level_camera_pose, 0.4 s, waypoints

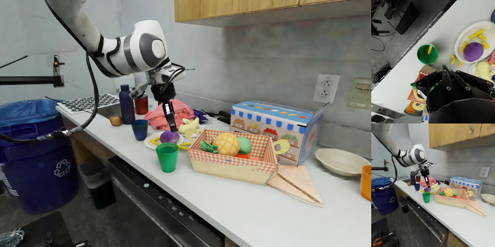R -48 273 631, 18 98 -1, -9 2 100, 0. Camera 403, -1 38 93, 100 2 0
R488568408518598499491502600000

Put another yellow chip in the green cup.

R493584425541591501499500600028
